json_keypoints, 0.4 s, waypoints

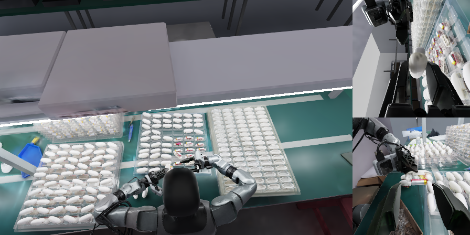R 239 -16 170, -7 100 -4, 99 6 -16, 43. L 232 65 144, 44 -89 -10, -6 8 -99, 22. Camera -89 20 1079, 57 -3 -82, -9 -100 -3
{"right": {"points": [246.5, -135.8, 174.3, 207.6, -18.0, 174.6, 269.8, -14.3, 164.5]}, "left": {"points": [180.0, 172.1, 156.6, 230.9, 66.4, 123.6, 233.5, 63.0, 165.4]}}

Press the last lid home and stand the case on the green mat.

{"right": {"points": [247.4, -137.9, 174.3, 210.1, -19.6, 173.4, 271.9, -16.8, 163.2]}, "left": {"points": [176.3, 170.0, 157.0, 222.6, 63.5, 121.9, 224.4, 58.6, 157.5]}}
